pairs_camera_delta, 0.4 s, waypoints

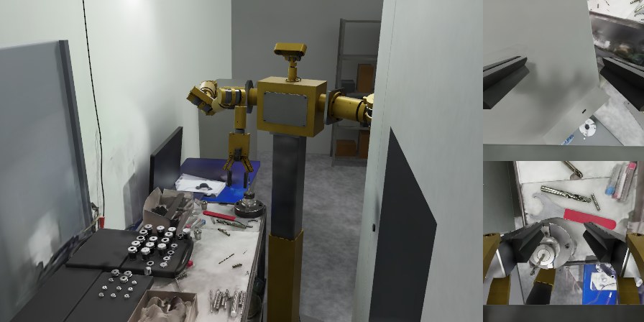R -17 104 1808, -4 98 17, -98 -8 19, 57. L 614 -150 1700, -38 83 -40, -57 13 81, 91. Camera 865, 0 -94 -34

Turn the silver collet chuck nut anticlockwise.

R: position x=+54 y=-62 z=+22 rotation rx=+2.3 ry=+11.0 rz=+3.2 grip=+15 | L: position x=+0 y=+0 z=+0 rotation rx=+0.0 ry=+0.0 rz=+0.0
